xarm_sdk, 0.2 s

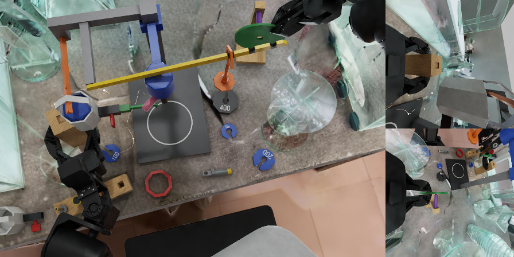R 566 -262 187, 11 49 -86, 96 -27 -3, 6. L 486 259 112, 95 23 -21, 23 -97 -1, 60. Camera 200 16 977, 22 -5 -97, -23 -97 0
right.set_servo_cartesian([565.9, -261.9, 187.1, -178.3, -30.2, 73.6])
right.set_gripper_position(56)
left.set_servo_cartesian([486.3, 258.5, 111.7, -178.4, -77.6, 11.8])
left.set_gripper_position(553)

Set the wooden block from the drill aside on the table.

right.set_servo_cartesian([563.6, -260.9, 187.4, -178.4, -30.2, 73.7])
right.set_gripper_position(0)
left.set_servo_cartesian([486.3, 258.5, 111.7, -178.2, -77.8, 11.6])
left.set_gripper_position(718)
